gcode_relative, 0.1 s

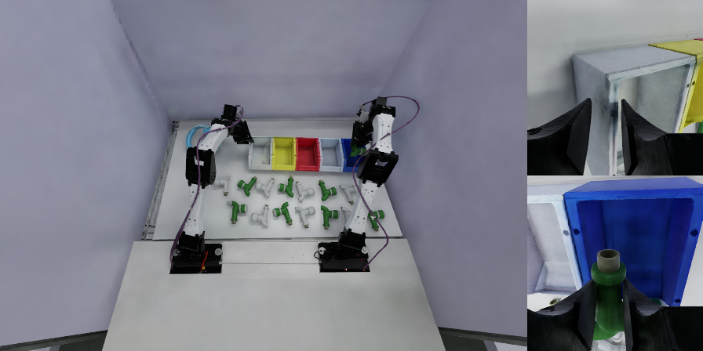R 487 -424 120, 30 12 -95, -10 -98 -16, 24. L 551 96 78, 44 -49 -75, -3 -84 54, 27. Camera -197 32 965, 52 -1 -86, -1 -100 0

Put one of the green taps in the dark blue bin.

T1 G91 G1 X0.0 Y0.0 Z-0.3 A0.0 B0.0 C0.0 S10.4
T2 G91 G1 X0.0 Y0.0 Z0.0 A-0.1 B0.0 C0.2 S2.4
